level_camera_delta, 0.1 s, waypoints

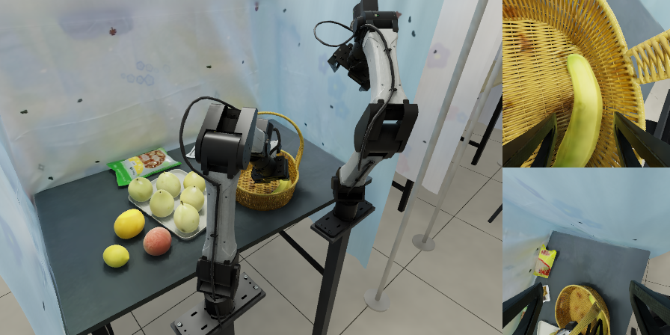R 284 350 949, 4 74 67, 74 43 -52, 91. L 82 648 859, 40 80 44, 91 -33 -23, 61. Camera 719, 0 58 82, 100 1 0

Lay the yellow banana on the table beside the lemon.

R500500500500499500501 L510525510500498499487
